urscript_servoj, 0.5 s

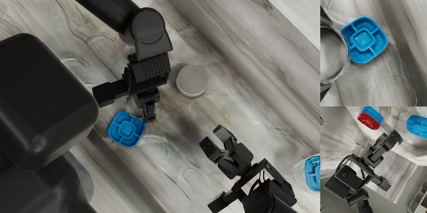R joints -20 -64 56 -92 95 -23 -64, 301 -167 197, -1 100 -1, -50 0 87, 107. L joints -60 22 -103 -87 -34 -37 -57, 238 0 52, -26 -10 -96, 32 93 -18, 84. Camera 145 -180 1201, 11 12 -99, 74 -68 0
servoj([-0.3440, -1.1099, 0.9860, -1.6049, 1.6551, -0.4013, -1.1149]) # right
rq_move(0) # right
servoj([-1.0509, 0.3757, -1.7990, -1.5194, -0.5944, -0.6445, -1.0036]) # left
rq_move(55) # left

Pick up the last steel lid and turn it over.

servoj([-1.0274, 0.5666, -1.6837, -1.5521, -0.5596, -0.7281, -0.7052]) # left
rq_move(80) # left
